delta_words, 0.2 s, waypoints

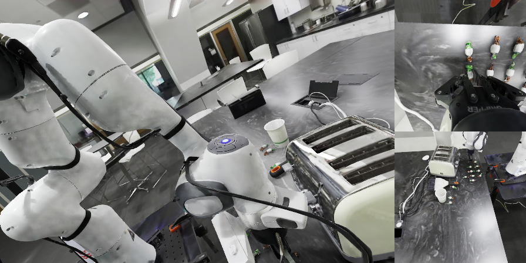R -28 487 307, -3 100 0, -23 -1 97, 23. Camera 512, -17 31 93, 88 47 0

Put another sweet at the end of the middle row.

R right 3 down 8 near 3 ccw 2 tipright 2 close 23
